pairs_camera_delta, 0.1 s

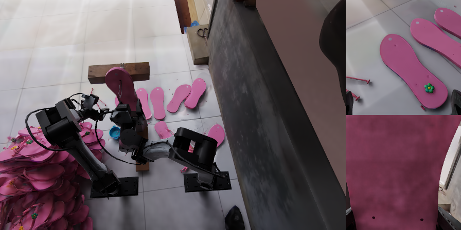R -173 -49 754, -3 -93 37, 99 -8 -12, 70. L -407 -48 1053, 40 -38 84, 88 42 -23, 95. Camera 1089, 0 -46 -89

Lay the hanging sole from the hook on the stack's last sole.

R: position x=+7 y=+20 z=-18 rotation rx=-1.4 ry=-0.5 rz=-0.4 grip=-30 | L: position x=+0 y=+0 z=+0 rotation rx=-0.1 ry=+0.1 rz=+0.0 grip=+1
